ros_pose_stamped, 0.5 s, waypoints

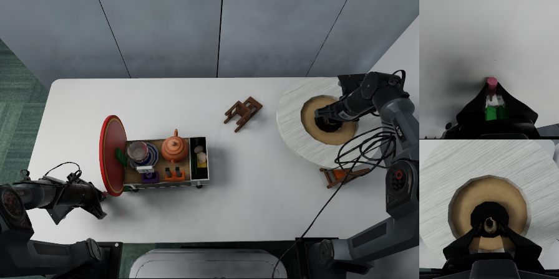R 379 -373 146, 16 1 -99, 7 -100 0, 36. L 178 342 19, 16 -16 -97, 74 68 1, 16. Camera 2 12 837, 41 -2 -91, -1 -100 1
right_pose: {position: {x: 0.3793, y: -0.3728, z: 0.1455}, orientation: {x: -0.996, y: -0.036, z: -0.083, w: 0.002}}
right_gripper: {position: 0.0358}
left_pose: {position: {x: 0.1781, y: 0.3422, z: 0.0185}, orientation: {x: 0.400, y: 0.909, z: -0.042, w: 0.104}}
left_gripper: {position: 0.0163}

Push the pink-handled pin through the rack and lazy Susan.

right_pose: {position: {x: 0.3823, y: -0.3618, z: 0.1719}, orientation: {x: -0.994, y: -0.055, z: -0.089, w: 0.009}}
right_gripper: {position: 0.0357}
left_pose: {position: {x: 0.1781, y: 0.3429, z: 0.0473}, orientation: {x: 0.398, y: 0.910, z: -0.047, w: 0.106}}
left_gripper: {position: 0.0000}
